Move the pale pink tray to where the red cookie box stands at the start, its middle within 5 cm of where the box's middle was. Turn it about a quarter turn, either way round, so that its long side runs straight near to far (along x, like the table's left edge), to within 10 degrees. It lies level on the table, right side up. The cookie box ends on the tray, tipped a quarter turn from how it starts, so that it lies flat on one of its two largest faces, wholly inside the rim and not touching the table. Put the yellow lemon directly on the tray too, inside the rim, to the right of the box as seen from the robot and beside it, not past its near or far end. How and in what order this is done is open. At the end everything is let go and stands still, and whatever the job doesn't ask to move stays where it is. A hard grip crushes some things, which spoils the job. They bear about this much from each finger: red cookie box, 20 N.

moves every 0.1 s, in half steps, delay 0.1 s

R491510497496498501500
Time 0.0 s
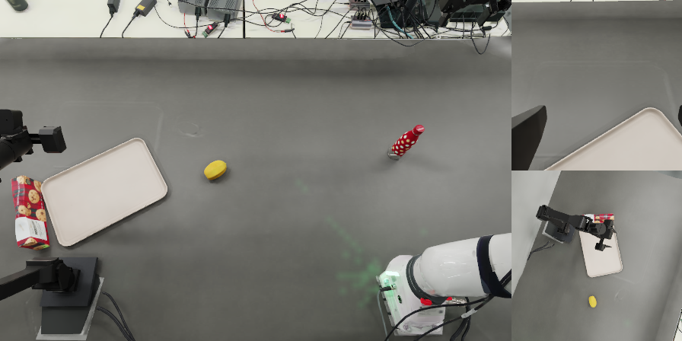C566 R366678357501562579600500498086

R460536488484492505500
R423572472470482507500
R395600448455476508500
R381616420444472504500
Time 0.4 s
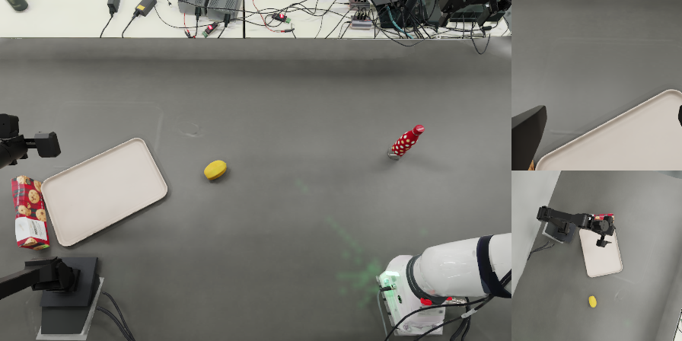C566 R352690352491575565600504509086

R382618393437472498500
R397614373436472489500
R422598362441472482500
R449580363447474476500
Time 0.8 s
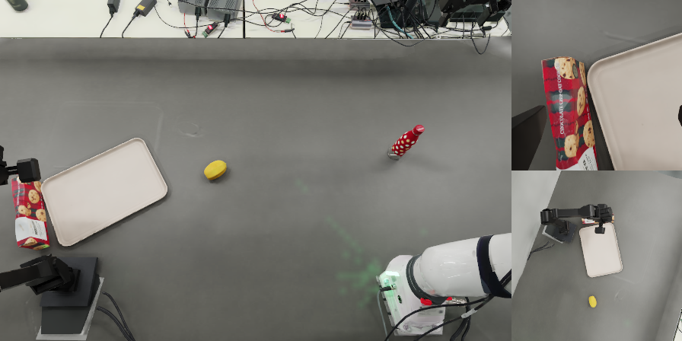C566 R331712327487596525596507526086

R471560378456480475500
R488540405467484478500
R498522444482492485500
R501508479494496494500
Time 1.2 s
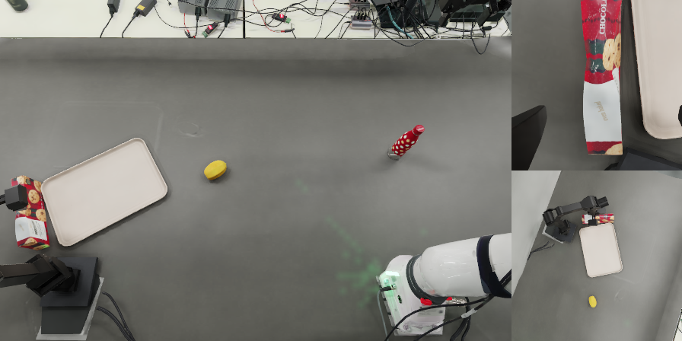C566 R327721309499600502593501536086

R499500496
hold
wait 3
R499506504509500503500
R497512509516500508500
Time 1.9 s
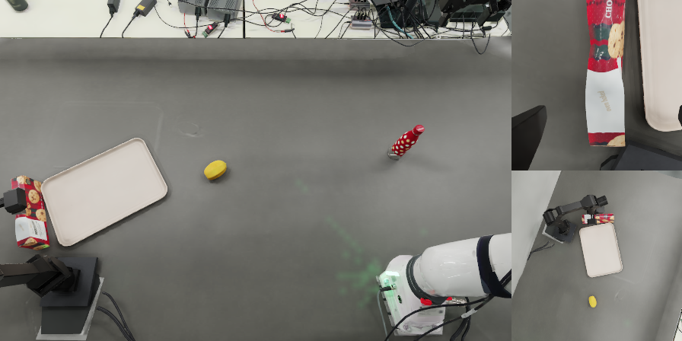C566 R327722308500600501593500536086

R497520514524500510495
R495520515526500511495
R495522515528500510494
R495522515528500511500
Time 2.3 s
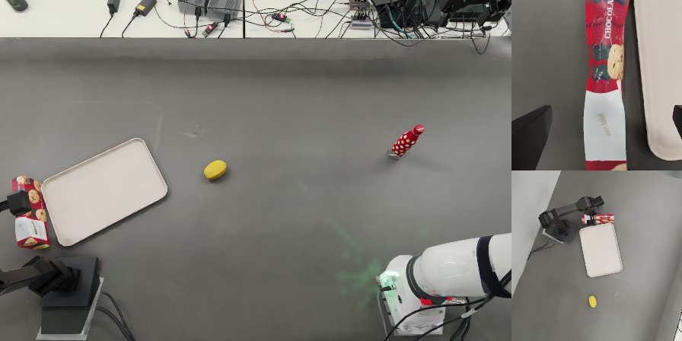C566 R326725310493598517593500537079

R496522513528500511495
R496520513526500511500
R495520515521498507494
R496522513515498505495
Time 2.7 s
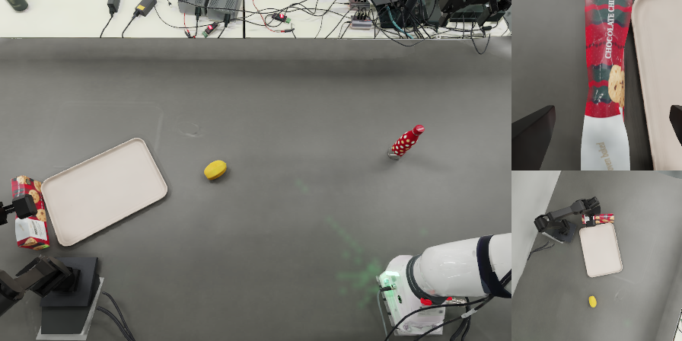C566 R325730313486593535593500537072

R496522513509500503495
R496522513504500501495
R494522513502500501494
R496524513
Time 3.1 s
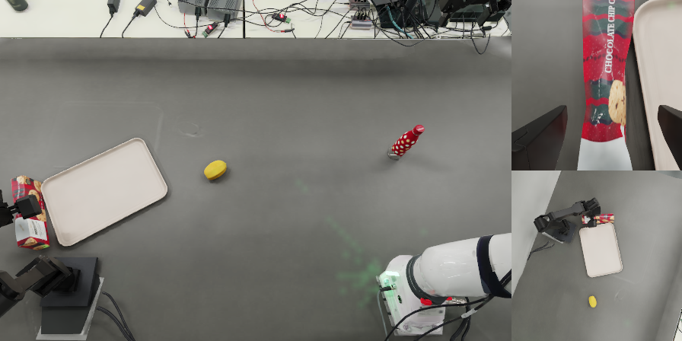C566 R324734316484590540593499537063

R494524513500500500494
R496524513500500500495
R495522509500500500495
R497518509
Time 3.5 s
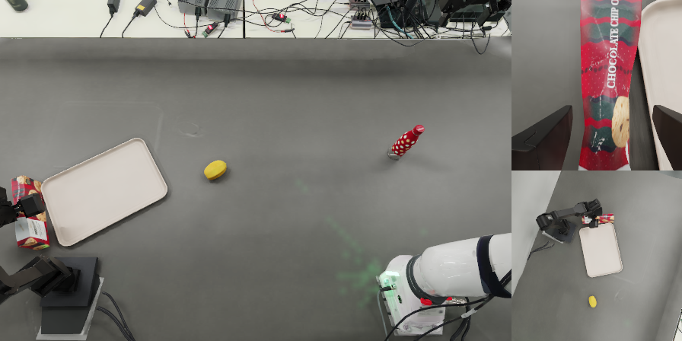C566 R323739319484590541593500537052

R498510506498500499495
R499504502498500499495
R500502500500500500494
R500502500500500500494
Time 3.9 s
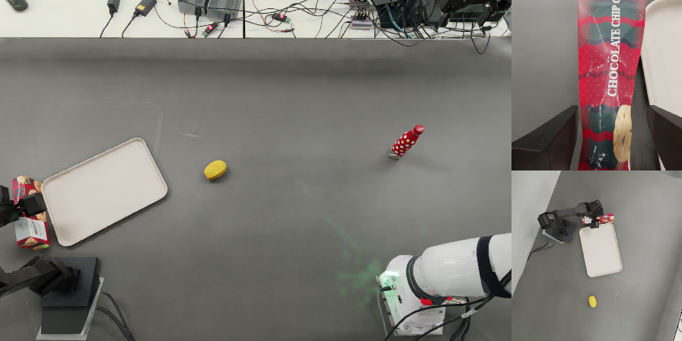C566 R323740319485590540593499537045

R500502500500500500494
R500502500500500500495
R500502500500500500495
R501504498500500500495
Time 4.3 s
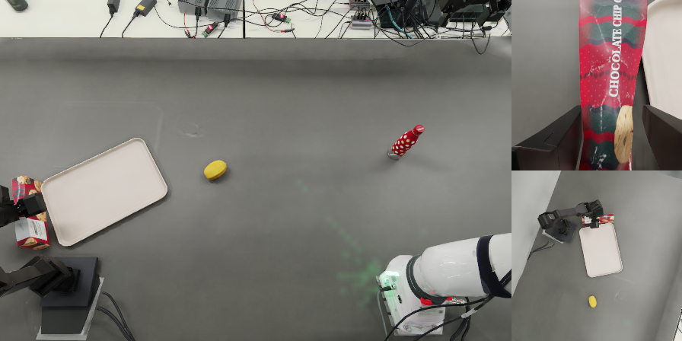C566 R323740319484590540593499537036

R500502500500500500494
R501502498500500500495
R500502500500500500494
R502502501500500500495
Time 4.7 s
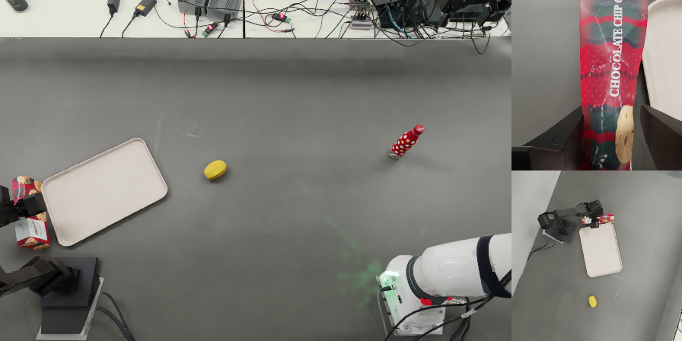C566 R323740319484590541593499537033

R500500500500500500495
R501498498500500500507
R501496498
R500486500
